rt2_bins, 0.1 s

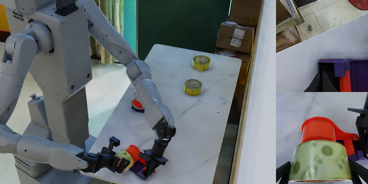R 566 -219 84, 13 83 -54, 99 -11 7, 86. L 686 -175 31, -6 -54 -84, -99 12 -1, 5. Base. Head 0 54. Camera 1333 -1153 1408, -46 64 -62, 81 59 0

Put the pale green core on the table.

0 127 128 135 128 129 128 47 128 128 128 128 128 128 255 128 128 128 128 128
